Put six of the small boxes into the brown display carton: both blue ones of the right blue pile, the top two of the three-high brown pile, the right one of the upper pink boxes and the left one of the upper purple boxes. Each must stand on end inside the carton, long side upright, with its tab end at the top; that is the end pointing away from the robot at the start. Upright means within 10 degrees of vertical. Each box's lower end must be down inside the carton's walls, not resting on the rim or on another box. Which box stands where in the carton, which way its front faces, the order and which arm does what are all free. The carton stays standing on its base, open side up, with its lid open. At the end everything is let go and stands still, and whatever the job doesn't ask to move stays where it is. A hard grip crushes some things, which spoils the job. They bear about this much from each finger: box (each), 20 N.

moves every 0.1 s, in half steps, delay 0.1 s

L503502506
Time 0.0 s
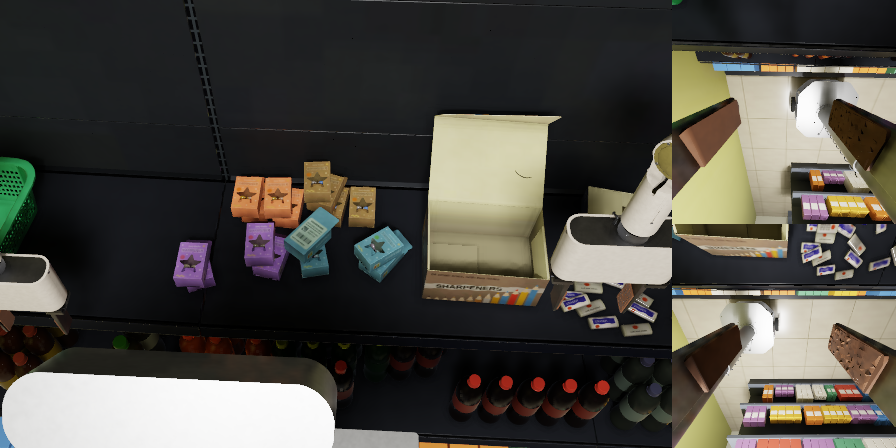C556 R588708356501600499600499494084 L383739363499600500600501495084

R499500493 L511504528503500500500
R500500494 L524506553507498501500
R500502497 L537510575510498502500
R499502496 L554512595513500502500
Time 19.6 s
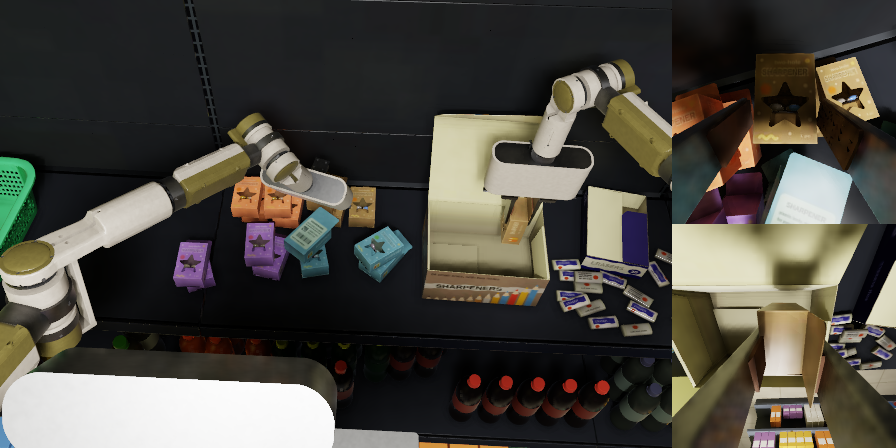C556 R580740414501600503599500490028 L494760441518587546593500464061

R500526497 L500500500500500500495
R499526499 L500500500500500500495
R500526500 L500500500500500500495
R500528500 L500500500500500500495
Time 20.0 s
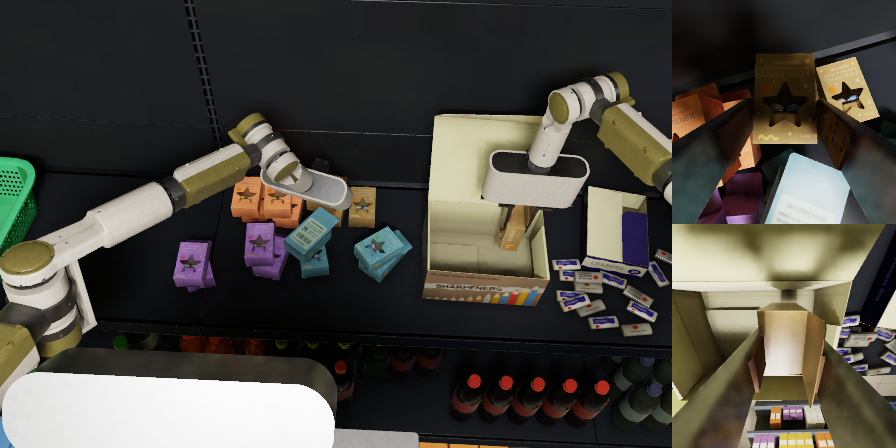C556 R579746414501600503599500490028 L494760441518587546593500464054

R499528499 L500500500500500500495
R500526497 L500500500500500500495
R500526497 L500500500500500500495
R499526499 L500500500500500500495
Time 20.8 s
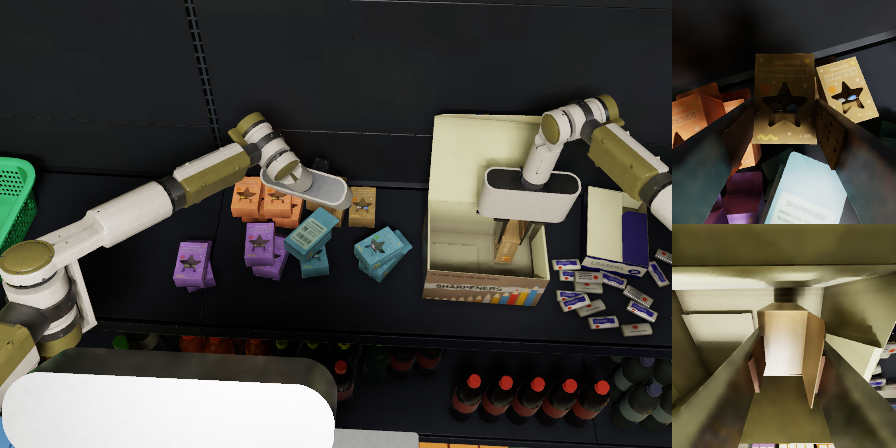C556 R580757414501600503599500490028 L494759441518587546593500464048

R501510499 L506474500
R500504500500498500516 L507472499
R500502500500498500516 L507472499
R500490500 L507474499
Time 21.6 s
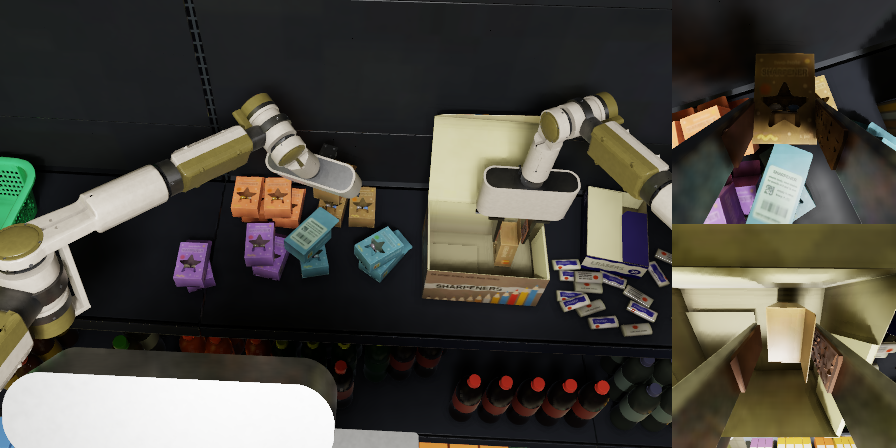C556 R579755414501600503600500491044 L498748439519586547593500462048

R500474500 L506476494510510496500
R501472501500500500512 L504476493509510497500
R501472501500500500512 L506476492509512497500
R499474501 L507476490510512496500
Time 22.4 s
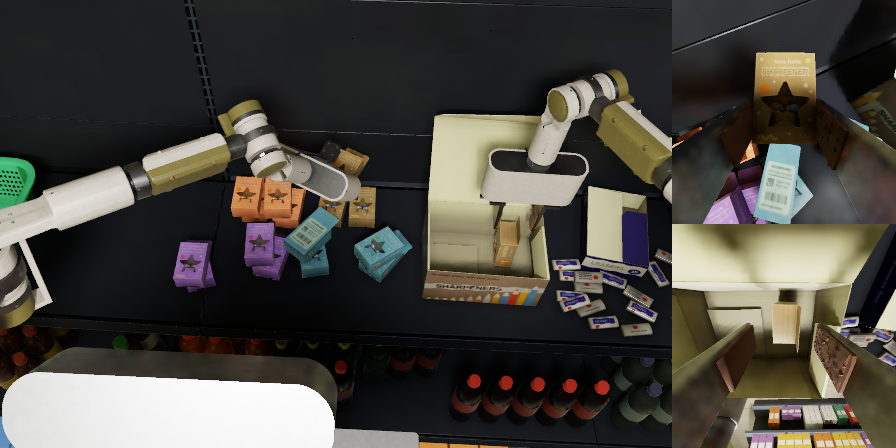C556 R579745414501600503600500491056 L501739436531578554586501449048

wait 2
R494500497497498503500
R479498490494494508500
R462496481490490515500
R445490475484484524500
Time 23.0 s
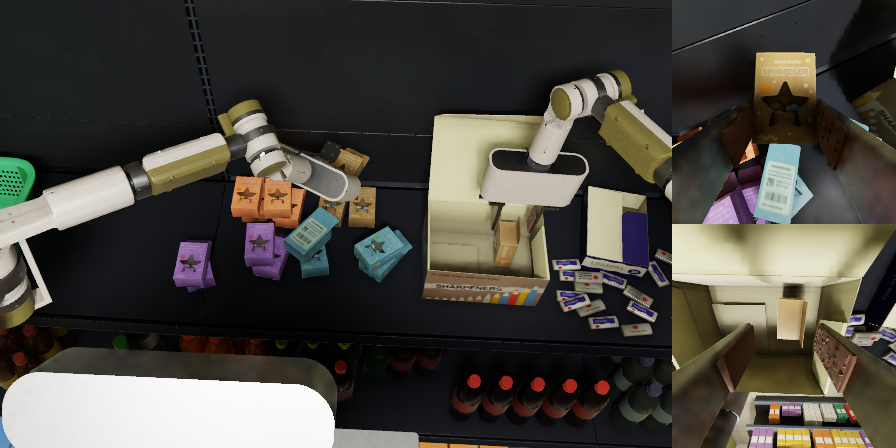C556 R576744412496600500600504494056 L501739436531578554586501448049

R430480474483480531500
R417468475484478538500
R411458478487476544500
R411444484491474548500
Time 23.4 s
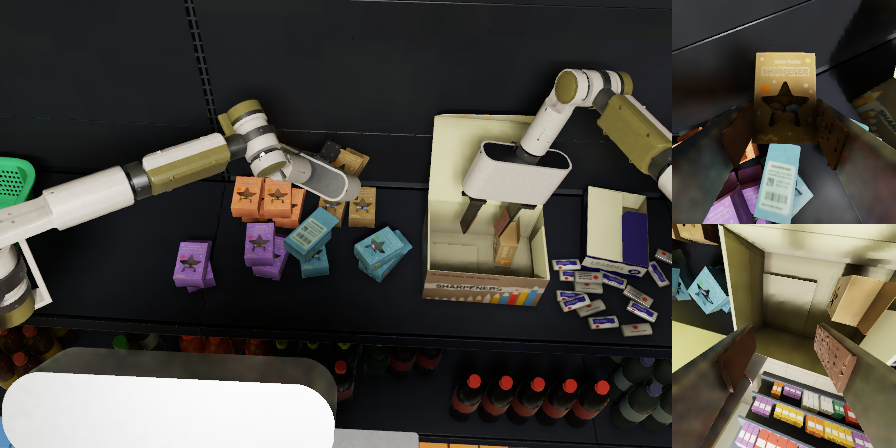C556 R560738407471595486595530509056 L501739436531578554586501448049

R412434491495476552500
R419428498500478551500
R429426502504480547500
R441428505507484544500
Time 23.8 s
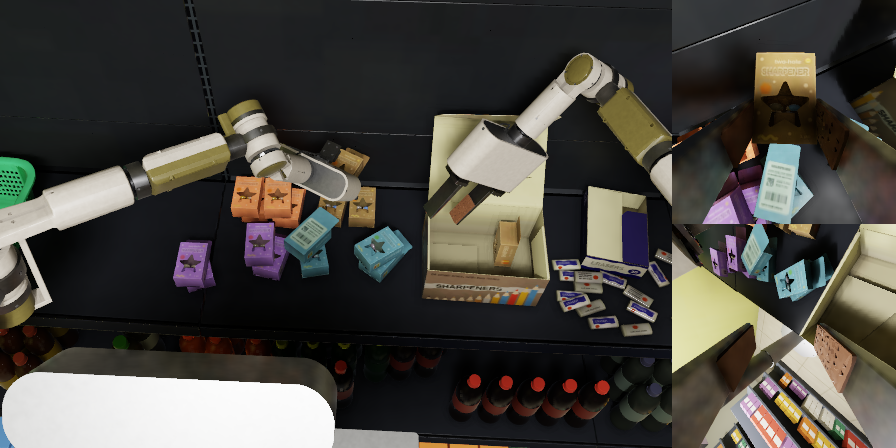C556 R541723405441577475573564525056 L501739436531578554586501448049

R457436508507488538500
R472452508507492527500
R483474506504496516500
R493492501
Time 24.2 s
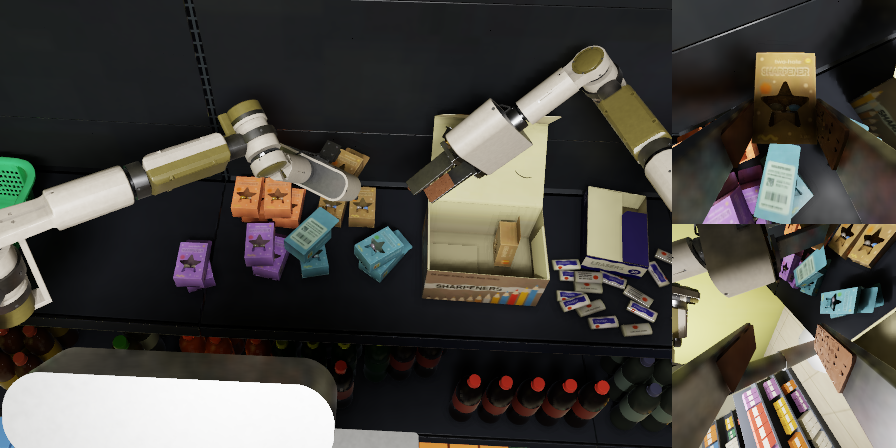C556 R533711407426562473553578534056 L501739436531578554586501448049

hold
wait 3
L504500499503502497500
L511498492510512493500
L521494476520526489500
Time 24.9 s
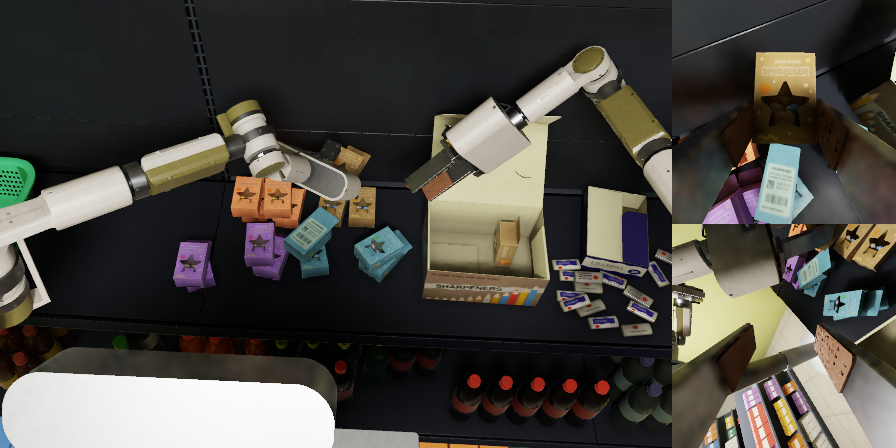C556 R532711407425561473551579534056 L502738436534576555584501446049

L527486456527536485500
L530478431528542480500
L529468407530544479500
L525460389528542478500
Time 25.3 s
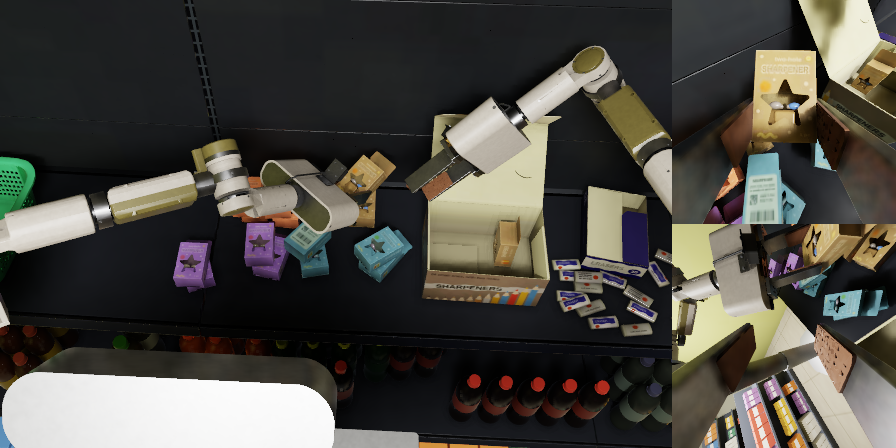C556 R532711407425561473551579534056 L509734427556561556569504427049

L517458383524538479500
L508464400517530483500
L502478439510518490500
L499494479503506497500
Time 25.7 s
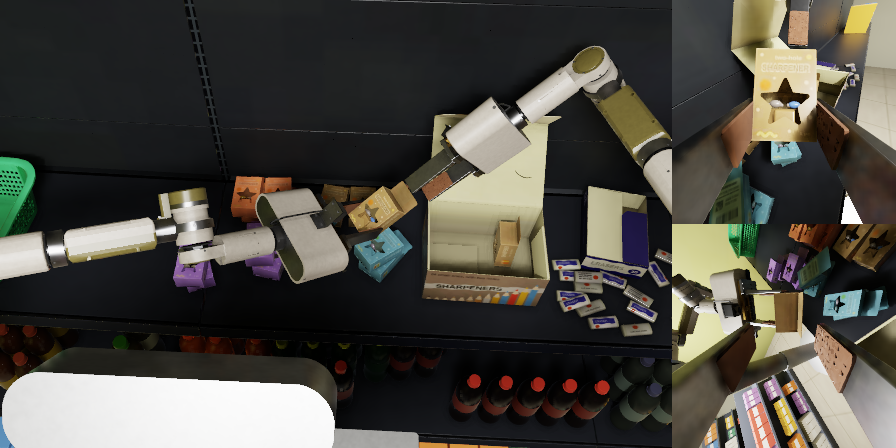C556 R532711407425561473551579534056 L514724402580539545545510411048

L497500497
hold
hold
hold
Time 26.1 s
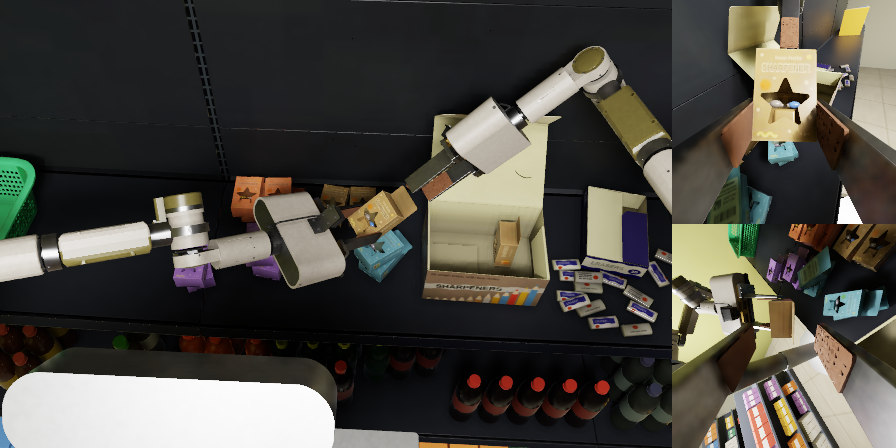C556 R532711407425561473551579534056 L514724400581539544544511411048

R494504497 L507496501
R489508497 L513492504
R489510497 L514490503
R494506497 L508494503
R493504496501500499495 L507494501
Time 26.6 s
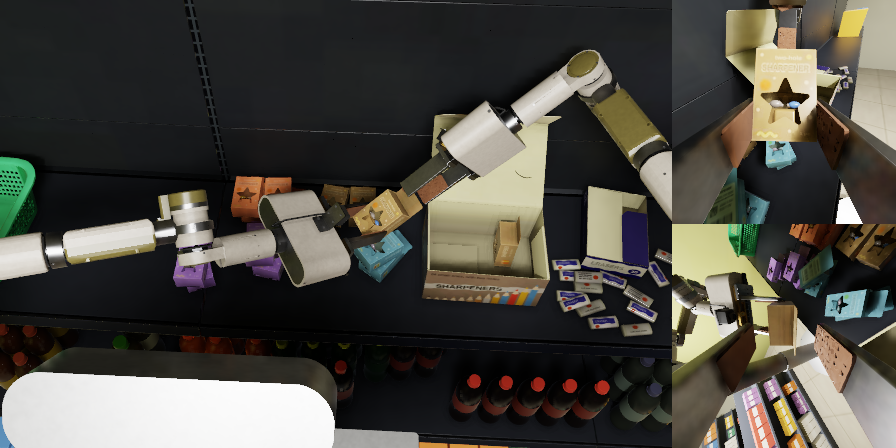C556 R531712406425560473551579534056 L516722400581538544544510411048

R490506496501500499495 L508494503
R492506497500500500495 L511494503
R493506499500500500495 L508494503
R493506499500500500495 L507494501
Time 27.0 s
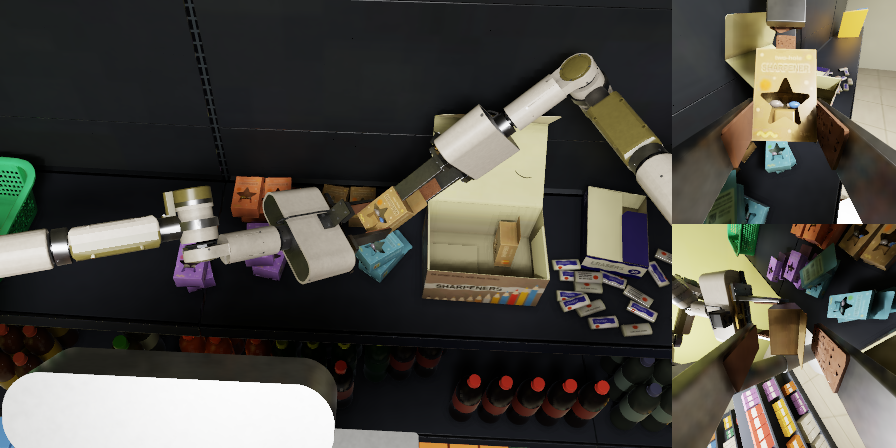C556 R528713405425561473551578535050 L518721401581538544543510411048

R494504497500500500495 L507494501
R494504497500500500495 L507494501
R494504497500500500495 L506496503
R494504497500500500495 L504498501
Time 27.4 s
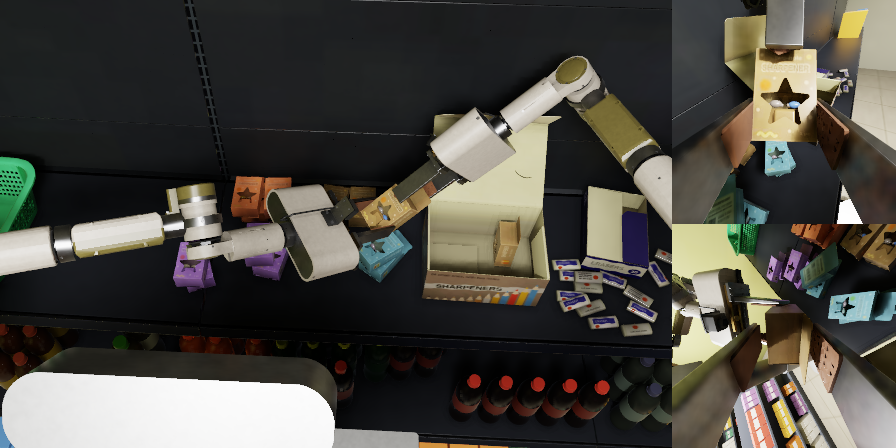C556 R527714405425561473551578535043 L519720401581538544543510411048

R496504499500500500495 L504496501
R496504499500500500495 L504496501
R496504499500500500495 L504498501
R497502500500500500495 L504498501
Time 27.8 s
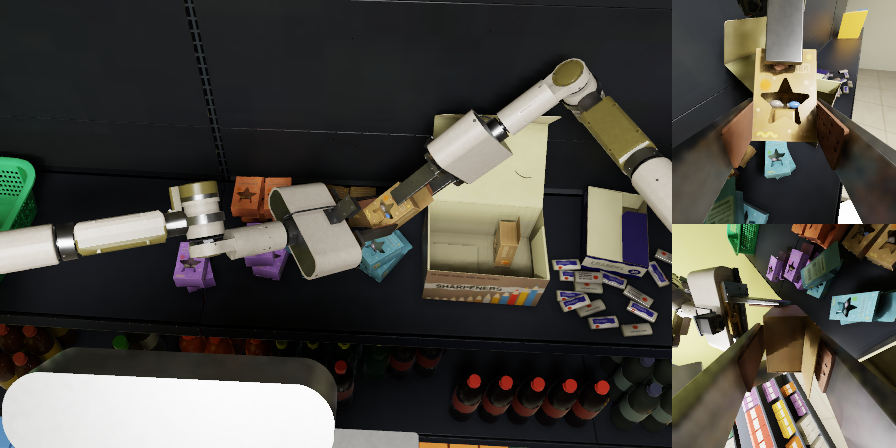C556 R526715404425561473551578536037 L520719401581538544543510411048

R497502500500502500495 L504496501
R499502499500502500495
R500496497500500500495 L500494500
R500488500500500500495 L500488500
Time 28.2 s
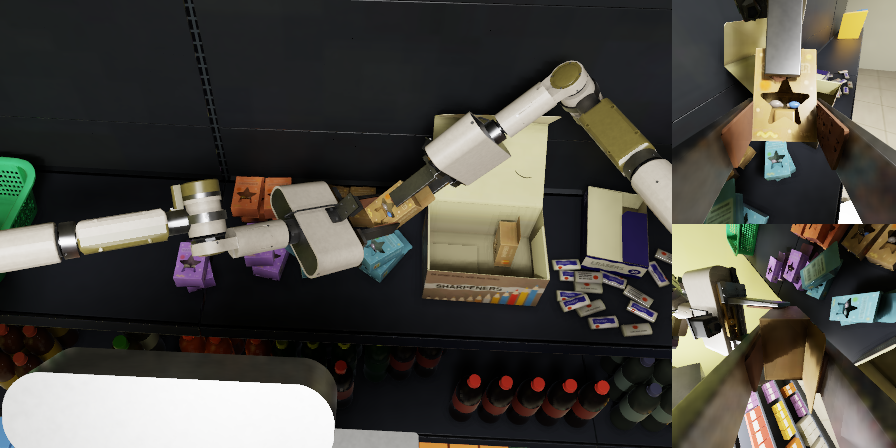C556 R525715404425561474551578535031 L521719402581538544543511411048

R500492500500500500495 L500492500
R500498500500500500495
R500500500499500499508
hold
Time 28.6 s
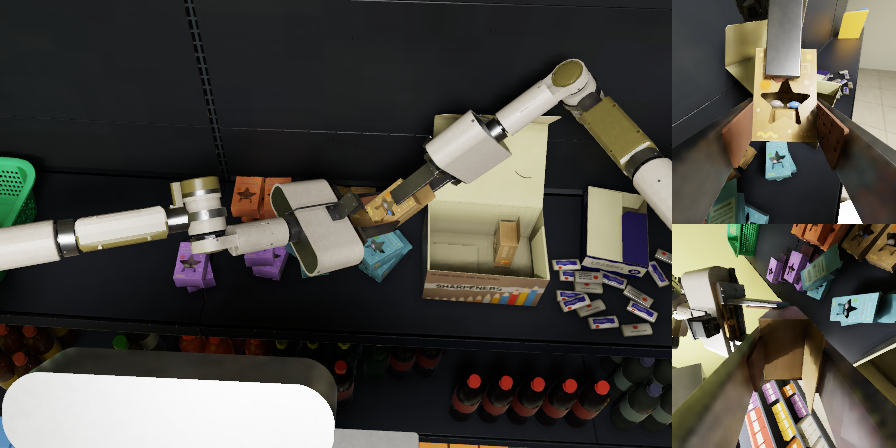C556 R525714404425561474551578535030 L521718402581539544544510411048

hold
hold
hold
L500500500500500500517
L500498500500500500517
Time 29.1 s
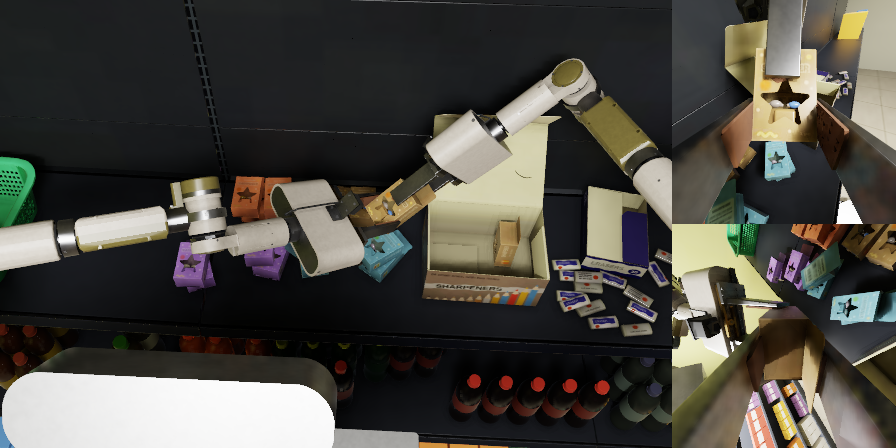C556 R525714404425561474552578535030 L521718402581539544544510411048

hold
hold
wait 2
R508492503 L494492497
R517486506 L489482491
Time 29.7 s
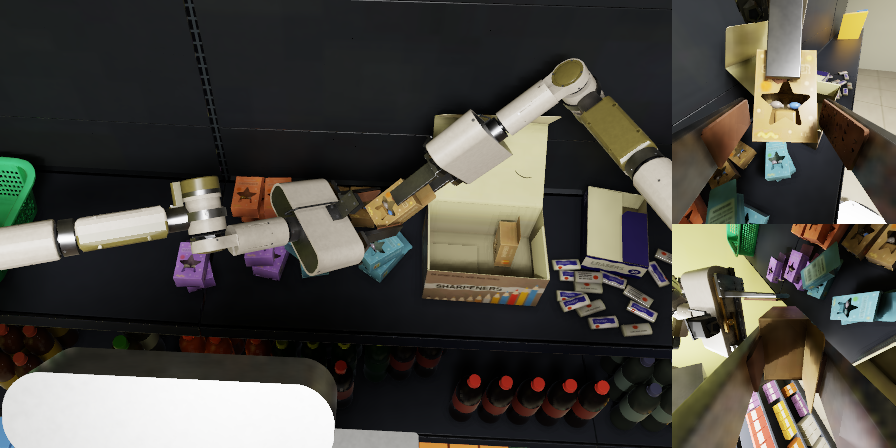C556 R526714404425561474552578535030 L521717402581538544544510411065

R520484509 L487478490
R520484509 L486478491
R511490506 L492488497
R503498503
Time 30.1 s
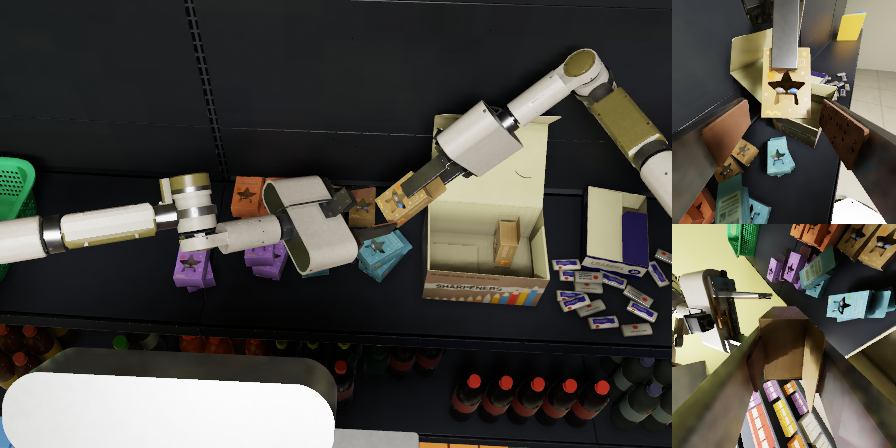C556 R529711406425561474552578534030 L518713400581538544543511411065

hold
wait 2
R503504497
R513514490496502490500
R526528483492504477500
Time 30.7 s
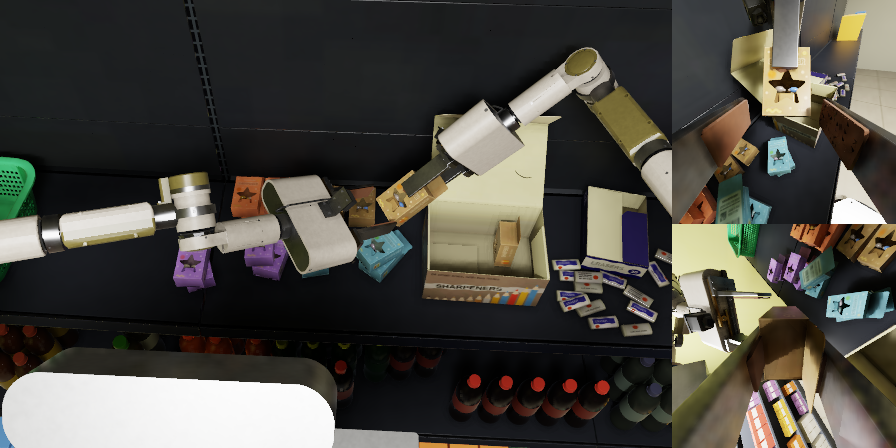C556 R530711405426562473553578534030 L518713400581538544543511411065

R538538476492506469500
R550544474493510462500
R564546474495514458500
R575546477496518453500
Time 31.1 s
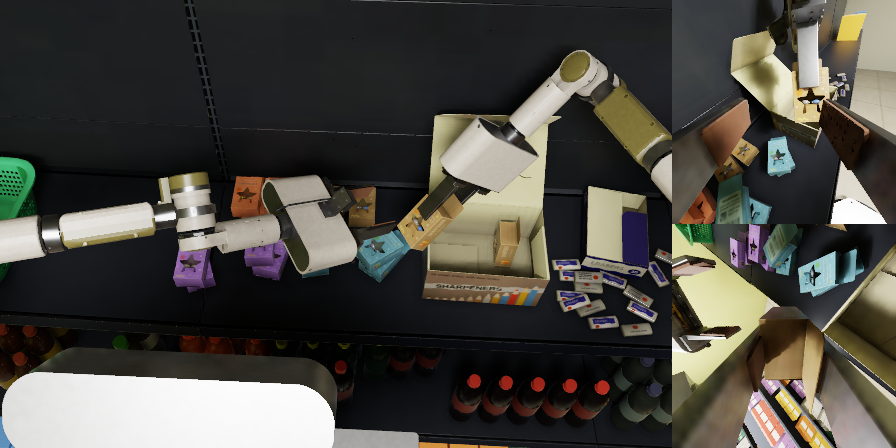C556 R539720400443577473574563525030 L518713400581538544543511411065

R584544482500522452500
R588536489506522452500
R588528495510524453500
R583518502515524461500
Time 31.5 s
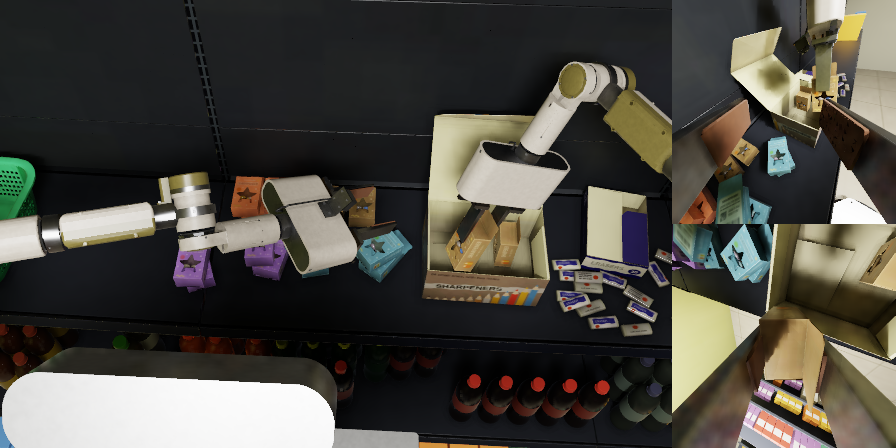C556 R558730396471594482595531510030 L518713400581538544543511411065

R578510508517522466500
R569504511517522469500
R555498510516518476500
R540496509513512485500
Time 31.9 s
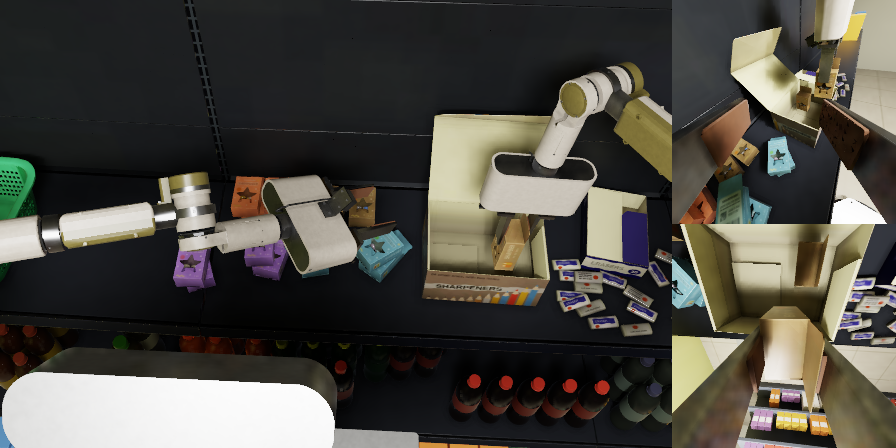C556 R573732398495600497600505495030 L518713400581538544543511411065

R523498503509506492500
R508498500
hold
hold
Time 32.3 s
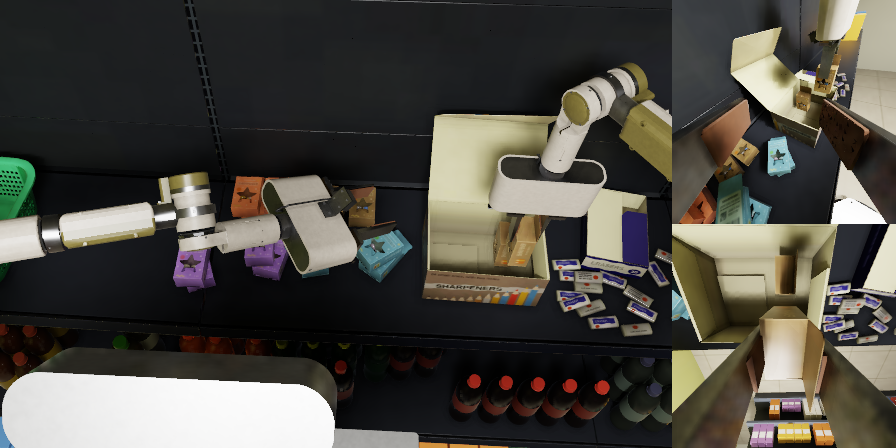C556 R578731399500600502600500491030 L518713400581538544543511411065

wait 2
L497508508499496501500
L487528532489486506500
L473550558477472511500
L458566575469460514500
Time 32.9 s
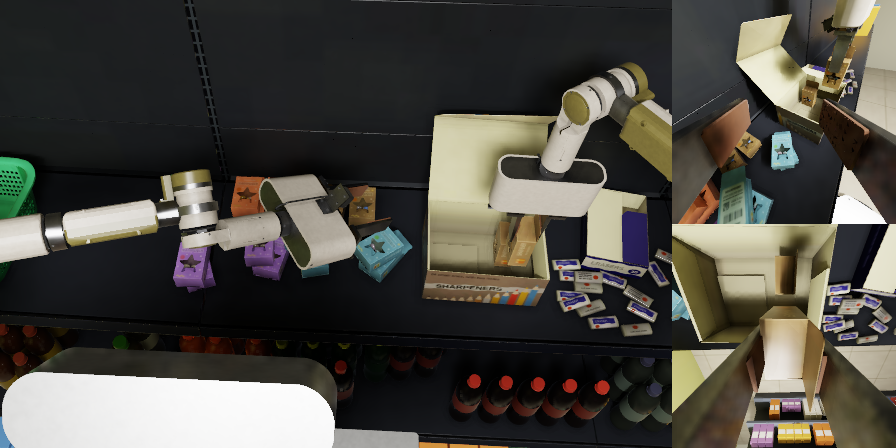C556 R578731399500600502600500491030 L515718405576544548551506414065

L443576582465450515500
L427582580463442517500
L419578566464438518500
L412568547466436517500
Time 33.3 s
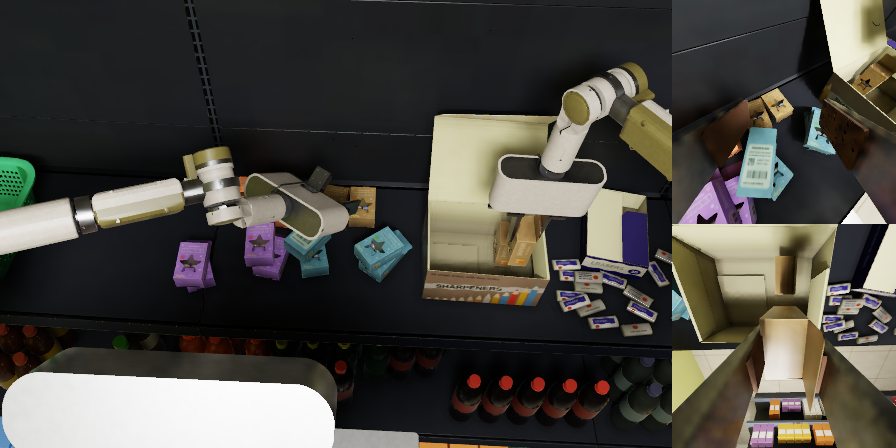C556 R578731399500600502600500491030 L500736423545567558582494443065

L413554529469438514500
L418542513474444514500
L434528501479452513500
L452516494484462510500
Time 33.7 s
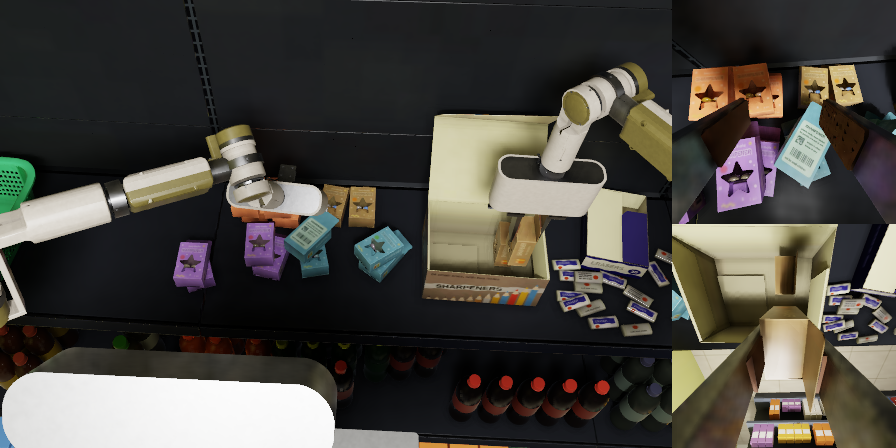C556 R578731399500600502600500491030 L480747428510584554599497487065

L473508496493480504500
L493502499499494501500
hold
hold
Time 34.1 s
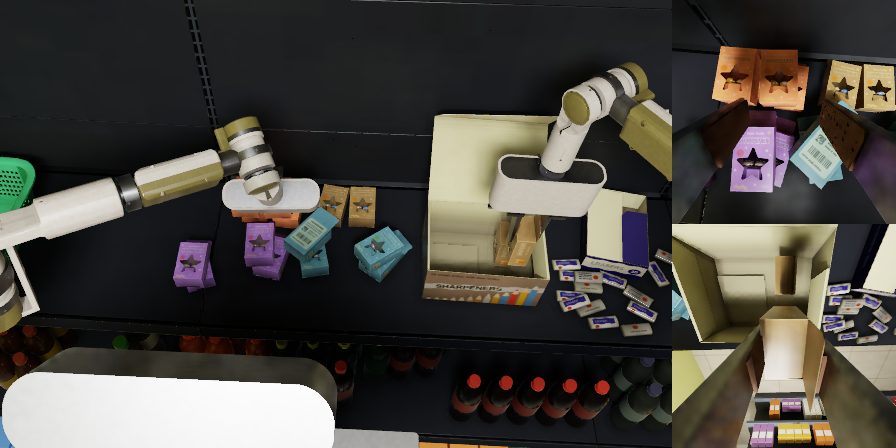C556 R578731399500600502600500491030 L475749427500587550600500501065

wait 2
L498510510
L494532528500502500500
L491534531
L494518511
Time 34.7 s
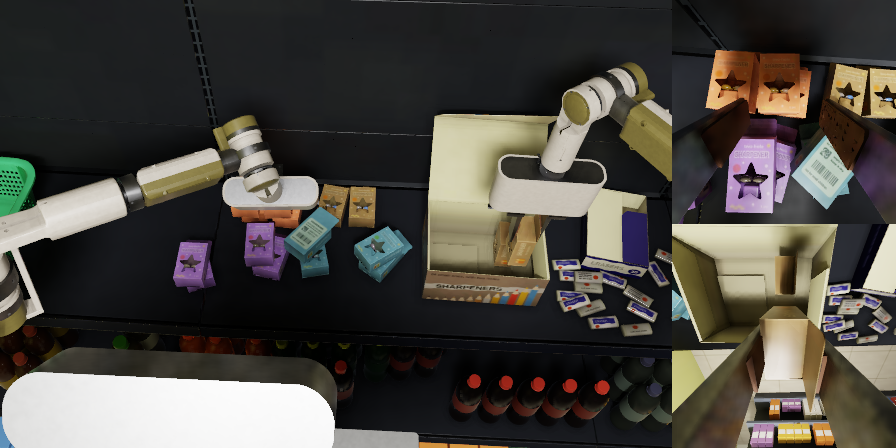C556 R578731399500600502600500491030 L474752431500586550600500500065

hold
hold
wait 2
R501512501 L500502503
R501524501 L500504503
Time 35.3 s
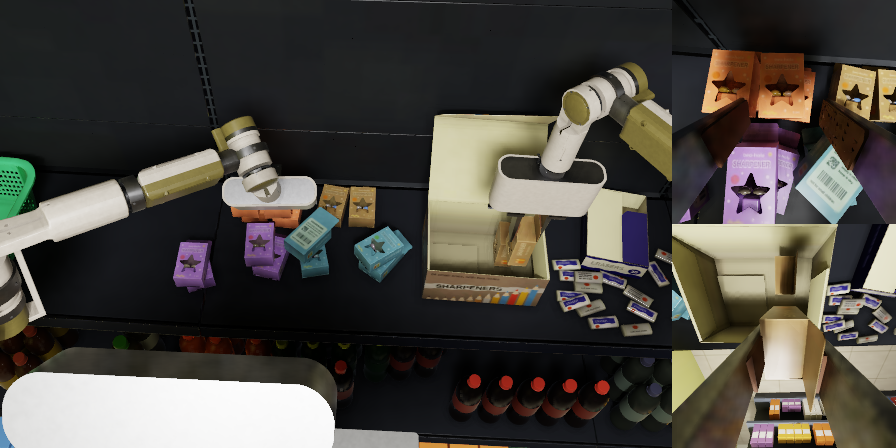C556 R578731399500600502600500491030 L473753432500587550600500500065

R501528499 L500506503
R501526499 L500506503
R501526499 L500506503
R499528499 L501506504
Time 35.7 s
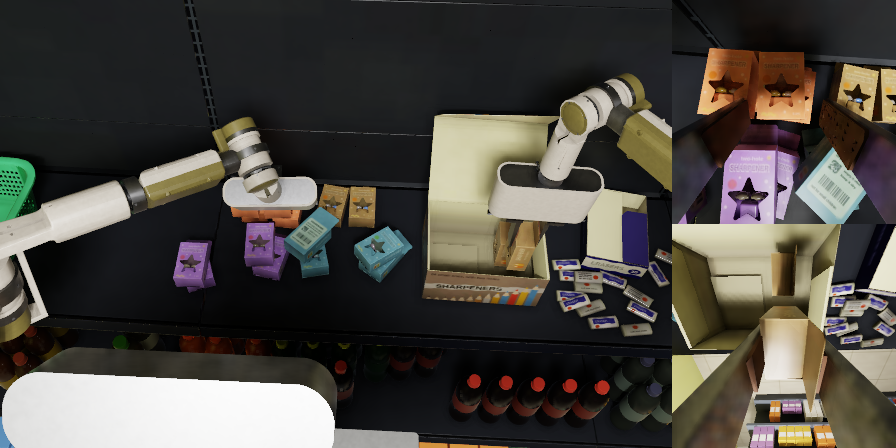C556 R578736399500600502600500490030 L473755433500587550600500500065

R499528499 L501506504
R500526500 L500506503
R500526500 L500508506
R500528497 L501512507
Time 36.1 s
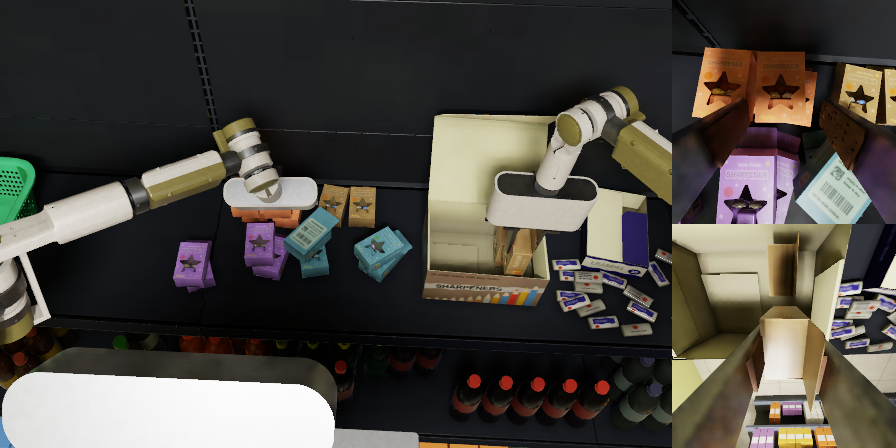C556 R578742399500600502600500490030 L473756434500587550600500500065

R500528497 L501514507
R499526499 L501512507
R499526499 L501512507
R499528499 L500514508
